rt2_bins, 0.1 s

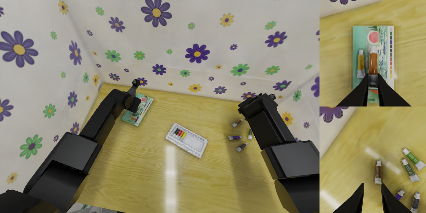R 523 -377 82, 23 -15 -96, -84 -54 -12, 28. L 583 147 76, 39 -17 -91, -43 -90 -1, 14. Base. Camera 214 28 678, 51 -1 -86, 0 -100 1

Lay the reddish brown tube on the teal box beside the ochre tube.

0 126 126 122 127 135 127 182 128 128 127 128 128 128 255 128 128 128
